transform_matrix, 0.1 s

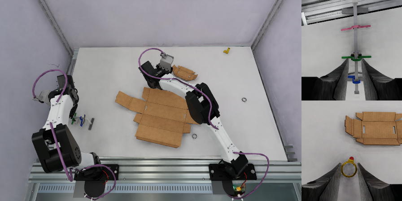R 508 -33 49, 77 -44 -46, -49 -87 2, 26. L 250 453 102, 10 61 -79, 99 -16 0, 20. Camera -167 21 946, 50 4 -87, 0 -100 -4
right matrix: 0.409 -0.491 0.769 0.508 -0.214 -0.871 -0.442 -0.033 0.887 0.017 -0.462 0.049; gripper: 0.026
left matrix: 0.125 0.987 0.103 0.250 0.778 -0.162 0.607 0.453 0.615 0.004 -0.788 0.102; gripper: 0.020

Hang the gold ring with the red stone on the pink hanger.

right matrix: 0.409 -0.491 0.769 0.508 -0.213 -0.871 -0.443 -0.033 0.887 0.018 -0.461 0.049; gripper: 0.000
left matrix: 0.119 0.989 0.093 0.248 0.752 -0.151 0.641 0.460 0.648 -0.006 -0.762 0.108; gripper: 0.021
